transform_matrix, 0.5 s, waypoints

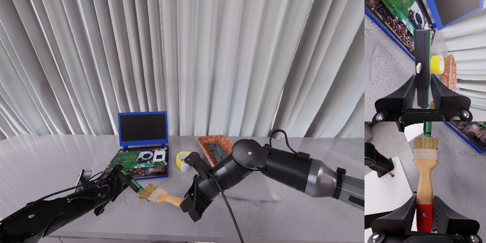R 190 -26 147, 2 63 -77, 85 -42 -32, 27. L 281 191 123, 80 -35 -48, 31 -44 84, 23. Camera 1 -14 472, 93 -1 -37, -2 -100 0
right matrix: 0.524 0.852 0.020 0.190 0.652 -0.416 0.634 -0.026 0.548 -0.319 -0.773 0.147; gripper: 0.027
left matrix: 0.507 0.312 0.804 0.281 0.827 -0.438 -0.351 0.191 0.243 0.843 -0.480 0.123; gripper: 0.023

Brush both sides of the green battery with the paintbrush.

right matrix: 0.585 0.802 0.122 0.154 0.590 -0.524 0.614 -0.085 0.556 -0.287 -0.780 0.136; gripper: 0.000
left matrix: 0.507 0.311 0.803 0.281 0.826 -0.440 -0.351 0.191 0.244 0.842 -0.481 0.123; gripper: 0.000
